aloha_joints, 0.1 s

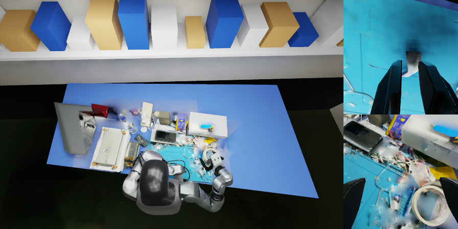R joints 9 -37 -66 -49 15 74 84, 177 -268 204, 73 37 -57, 42 -91 -5, 82. L joints -90 -7 -104 -5 12 41 -71, 117 -101 23, 6 0 -100, -8 100 -1, 17. Camera 18 -40 1157, 41 -2 -91, -1 -100 2
[-1.568, -0.118, -1.808, -0.086, 0.205, 0.717, -1.231, 0.20, 0.152, -0.640, -1.154, -0.859, 0.267, 1.287, 1.464, 1.00]

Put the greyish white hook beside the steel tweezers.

[-1.566, -0.128, -1.827, -0.066, 0.210, 0.696, -1.218, 0.00, 0.152, -0.640, -1.154, -0.859, 0.267, 1.287, 1.464, 1.00]
